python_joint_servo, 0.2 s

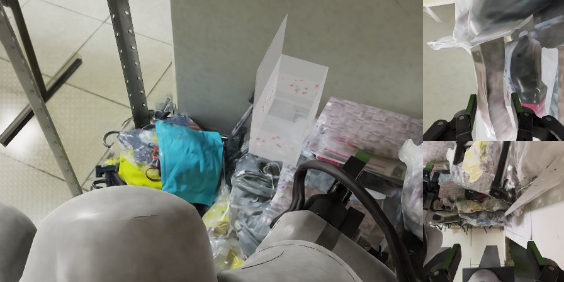R joints -7 -90 -8 -168 -4 107 -7, 243 -333 649, 48 0 -88, 0 -100 0, 91. L joints -106 45 53 -133 130 134 -98, 504 -95 380, 97 -21 -14, -13 5 -99, 52. Camera -47 -52 1099, 56 24 -79, 39 -92 0
right.servo_j([-0.118, -1.567, -0.134, -2.928, -0.066, 1.863, -0.123])
right.gripper.move(0.091)
left.servo_j([-1.842, 0.780, 0.931, -2.327, 2.276, 2.345, -1.714])
left.gripper.move(0.052)

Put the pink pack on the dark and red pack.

left.servo_j([-1.859, 0.651, 0.984, -2.341, 2.344, 2.557, -1.652])
left.gripper.move(0.077)
